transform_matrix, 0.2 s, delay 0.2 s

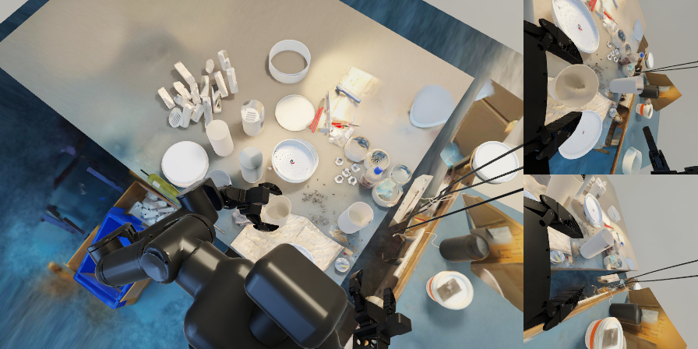R 274 -224 176, 83 27 -49, 12 -94 -31, 105. L 272 136 146, 39 -66 -65, -86 -51 0, 105. Camera 60 57 1280, 23 18 -96, 60 -80 0
right matrix: 0.542 0.121 0.832 0.274 -0.202 -0.942 0.269 -0.224 0.816 -0.314 -0.486 0.176; gripper: 0.105
left matrix: 0.332 -0.860 0.388 0.272 -0.555 -0.510 -0.657 0.136 0.763 0.003 -0.647 0.146; gripper: 0.105

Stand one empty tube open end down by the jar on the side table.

right matrix: 0.510 0.099 0.854 0.277 -0.434 -0.828 0.355 -0.228 0.743 -0.552 -0.379 0.193
left matrix: 0.320 -0.864 0.388 0.276 -0.556 -0.503 -0.662 0.131 0.767 -0.004 -0.641 0.130; gripper: 0.069
